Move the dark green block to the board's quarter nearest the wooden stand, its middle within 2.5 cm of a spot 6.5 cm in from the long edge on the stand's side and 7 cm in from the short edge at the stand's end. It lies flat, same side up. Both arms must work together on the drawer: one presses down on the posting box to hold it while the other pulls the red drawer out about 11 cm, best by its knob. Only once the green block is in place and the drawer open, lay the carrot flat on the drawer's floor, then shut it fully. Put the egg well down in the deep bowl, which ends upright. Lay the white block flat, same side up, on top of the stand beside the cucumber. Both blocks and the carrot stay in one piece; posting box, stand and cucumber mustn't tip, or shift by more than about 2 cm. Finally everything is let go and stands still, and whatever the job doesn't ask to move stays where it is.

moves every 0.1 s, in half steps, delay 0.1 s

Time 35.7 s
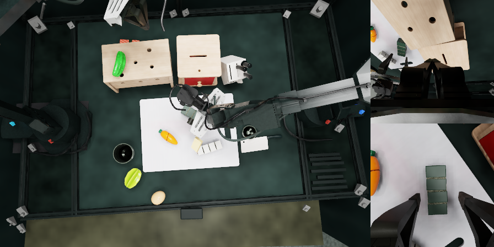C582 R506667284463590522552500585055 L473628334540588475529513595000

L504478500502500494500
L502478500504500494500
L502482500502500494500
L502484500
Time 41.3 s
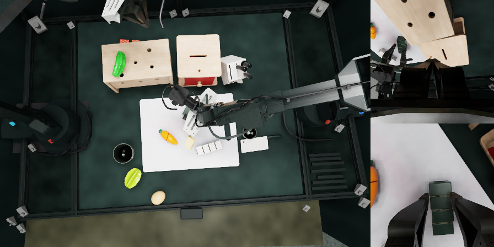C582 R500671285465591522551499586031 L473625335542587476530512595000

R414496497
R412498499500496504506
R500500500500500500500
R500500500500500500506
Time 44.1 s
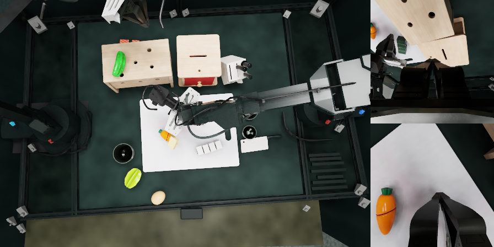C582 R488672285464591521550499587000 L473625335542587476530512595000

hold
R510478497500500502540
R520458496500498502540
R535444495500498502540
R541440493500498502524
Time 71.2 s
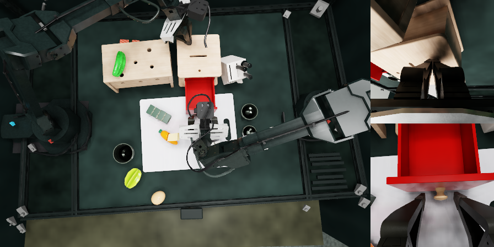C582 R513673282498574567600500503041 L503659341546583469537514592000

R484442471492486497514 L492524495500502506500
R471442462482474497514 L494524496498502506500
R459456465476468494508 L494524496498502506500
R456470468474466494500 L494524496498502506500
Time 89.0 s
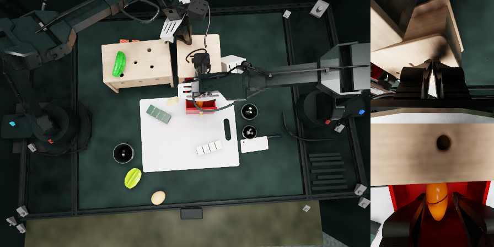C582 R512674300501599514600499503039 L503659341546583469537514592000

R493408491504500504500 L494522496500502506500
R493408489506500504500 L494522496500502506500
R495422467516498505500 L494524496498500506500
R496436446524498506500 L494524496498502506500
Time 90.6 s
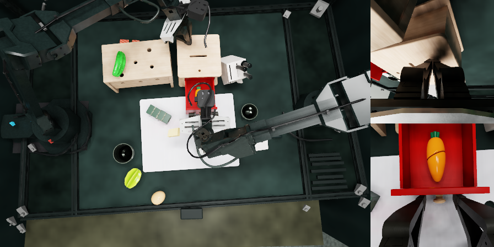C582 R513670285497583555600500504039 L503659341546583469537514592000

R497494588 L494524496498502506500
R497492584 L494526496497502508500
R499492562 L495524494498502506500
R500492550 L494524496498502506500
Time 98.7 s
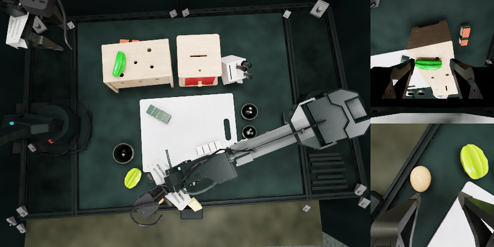C582 R477663221456584469439496579055 L418625325538592495514500599054

R511518437490492499500
R511520437490494497500
R513514441490494497500
R515508441490494499500
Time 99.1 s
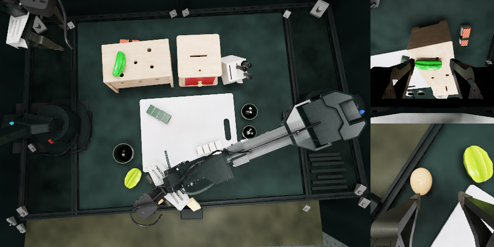C582 R476666220456584468438497578055 L418625325538592494514500599054

R514502445490496499500
R514504445490496499500
R517502443492496497500
R519504443492496497500
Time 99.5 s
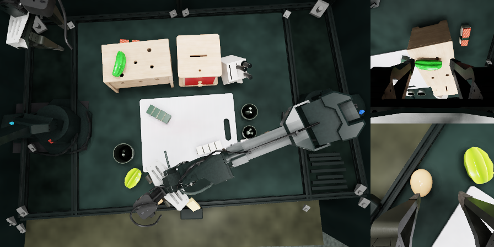C582 R475666219456584468437497578055 L418625325538592494514500599054

R516502455494496500500
R508500473
R501502492
R498502504
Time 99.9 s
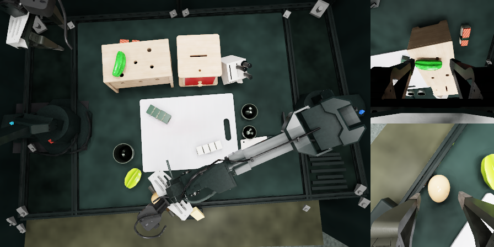C582 R478666212457583464435499576055 L418625325538592494514500599054

R498500504
R498500504
R498500504
R498500504
hold
hold
R498500504
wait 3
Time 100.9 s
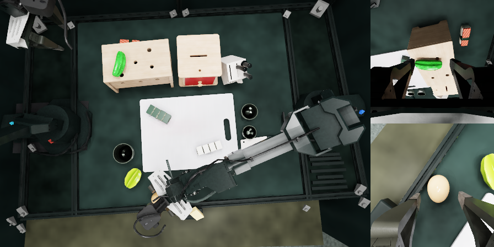C582 R478667213457583464436500577055 L418625325538592494514500599054

hold
R496514500
R492530499
R490536497
R493536493
R495520494
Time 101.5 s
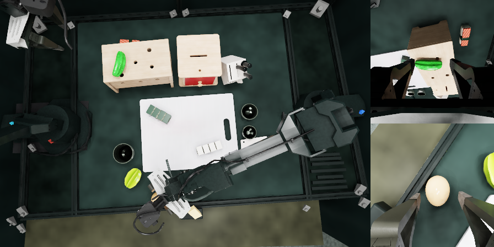C582 R476671212457583465436500577055 L418625325538592494514500599054

R496518494
R495512492
R495516494
R498510494
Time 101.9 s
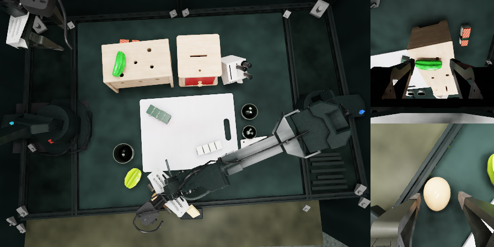C582 R476675212457583465436500577055 L418625325538592494514500599054

R496506494
R499510492
R497512492
R499512492
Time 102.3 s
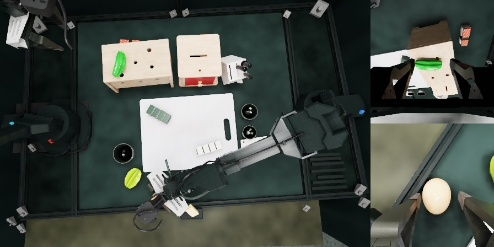C582 R475677212457583465437500577055 L418625325538592494514500599054

R501506492
R501500492
R503500492
R503498490
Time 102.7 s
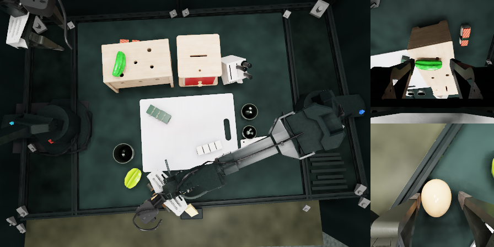C582 R474679212457583465437500577055 L418625325538592494514500599054

R503498492
R503498492
R502500496
R502500496
R502498496
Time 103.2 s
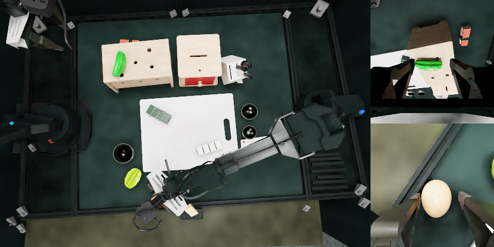C582 R474678212457583465436500577055 L418625325538592494514500599055

R502500496
hold
hold
hold
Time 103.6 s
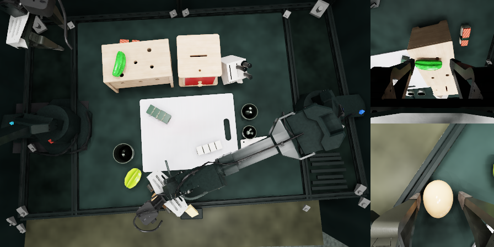C582 R475678211457583464436500577055 L418625325538592494514500599055

R500500502500500498495
R500500502500500498495
R500502502500500498492
R500502500500500500492
R500502500500500500492
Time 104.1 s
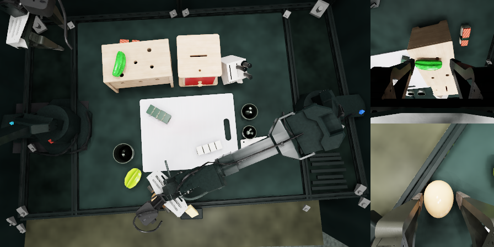C582 R475678211457583464436500577047 L418625325538592494514500599055

R498500500500500500492
R500500502500500500493
hold
hold
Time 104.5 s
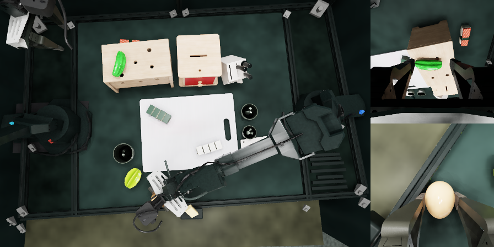C582 R475678211457583464436500577040 L418625325538592494514500599055

hold
R502478500500500500506
R500448500
R491432515498502502500
R480414528495506508500
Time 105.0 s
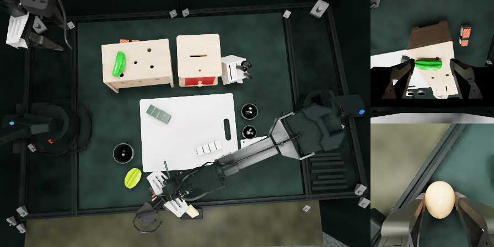C582 R475677211459584465435500576040 L418625325538592494514500599055

R464420551493510511500
R454432571491512513500
R450446578491514513500
R452452578491514515500
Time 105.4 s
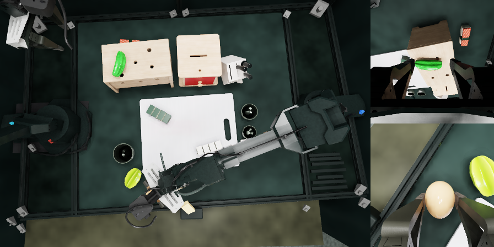C582 R471669218454581464438500579040 L418625325538592494514500599055

R458456575491512513500
R460456575491512513500
R462458575491512513500
R460458577493512513500
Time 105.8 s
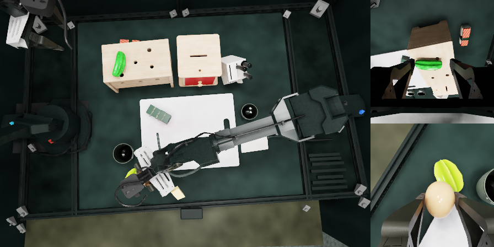C582 R463665230447576464443500582040 L418625325538592494514500599055

R460458575493512513500
R460456573491512513500
R472462550493508509500
R474462544495508510500
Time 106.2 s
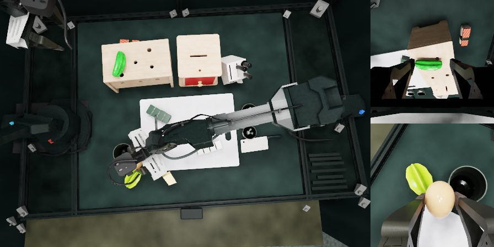C582 R457662242441572464448500586040 L418625325538592494514500599055

R475464536495506510500
R475466536495506510500
R477470538495506508500
R478486528498506506500
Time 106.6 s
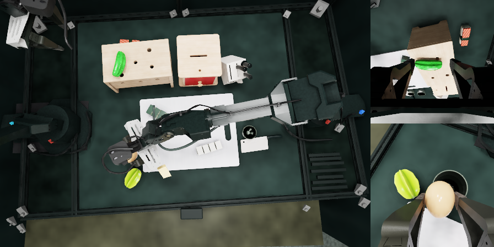C582 R454658247437569464451500587040 L418625325538592494514500599055

R479496516498504504500
R482504505
R484506505
R483506507498502502500
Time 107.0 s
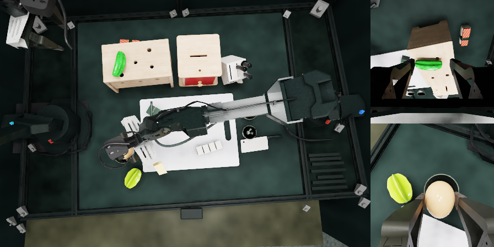C582 R451658249435568465452500588040 L418625325538592494514500599055

R484506505
R485504507
R489502507
R493496509
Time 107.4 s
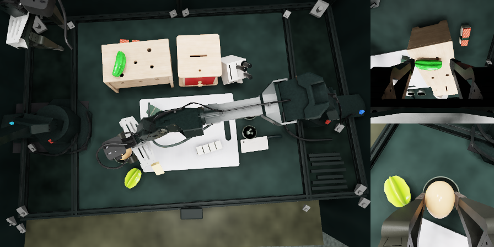C582 R449660249435567464452500588040 L418625325538592494514500599055

R495494510
R495494510
R495494510
R495498508
R498498504
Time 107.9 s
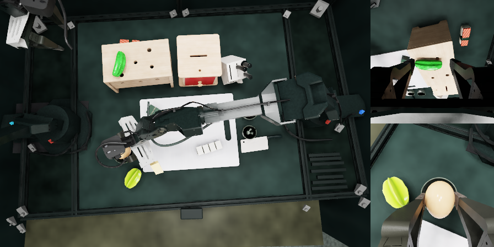C582 R448660250435567465453500588040 L418625325538592494514500599055

hold
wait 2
R490514495
R483524489
R485528491
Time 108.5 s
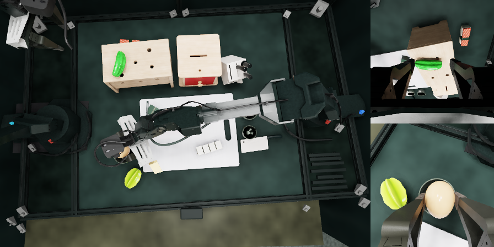C582 R447661250435567465453500588040 L418625325538592494514500599055

R489524489
R493522489
R495522490
R497516490
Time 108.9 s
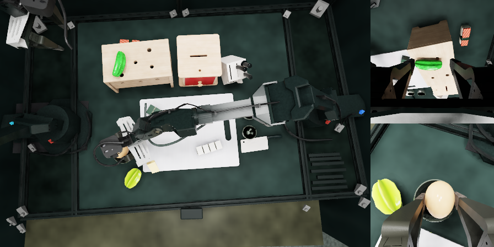C582 R445666250435567465453501588040 L418625325538592494514500599055

R501514490
R503514488
R503518488
R505524488
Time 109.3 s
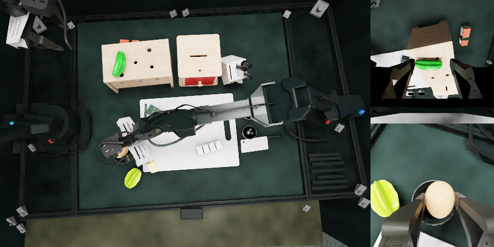C582 R444667250434566465454500589040 L418625325538592494514500599055

R507522489
R507518489
R509514489
R509512489
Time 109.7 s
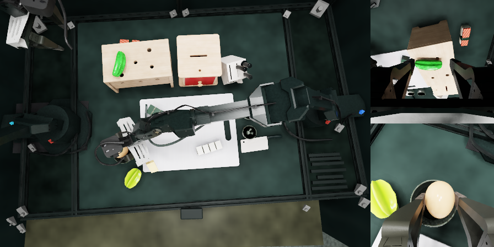C582 R444669250433566465454500589040 L418625325538592494514500599055

R509510489
R509510489
R509508489
R509508491
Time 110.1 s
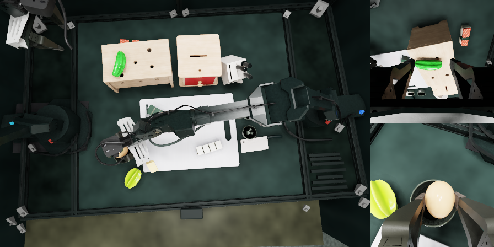C582 R444669250433566465454500589040 L418625325538592494514500599055

R507506491
R507508491
R507508491
R505506492
R503506492
R503506492
R505506492
R505506492
R503506492
R503508492
R505506492500500500514
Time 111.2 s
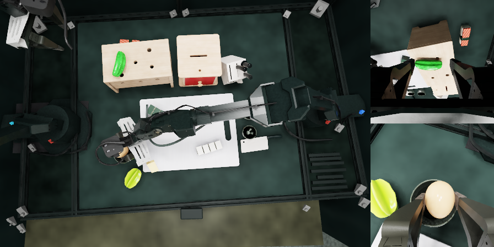C582 R444669250433566465454500589040 L418625325538592494514500599055

R505506492500500500506
R502506494
R500504500
R500506500
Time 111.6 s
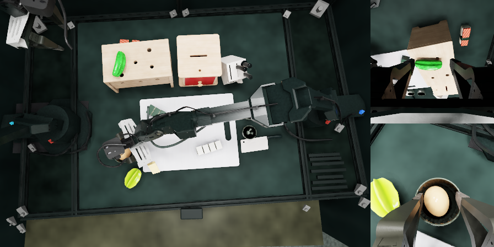C582 R445670249434566465453500588047 L418625325538592494514500599055

R496498504
R496498504
R496498506
R507476509
R515452515
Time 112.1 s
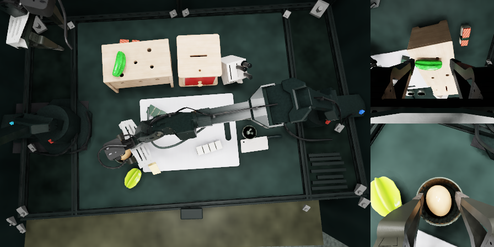C582 R445670248434567465453500588046 L418625325538592494514500599055

R537436517500502498510
R551422520502504498510
R562430521504506498506
R571444518504506498500
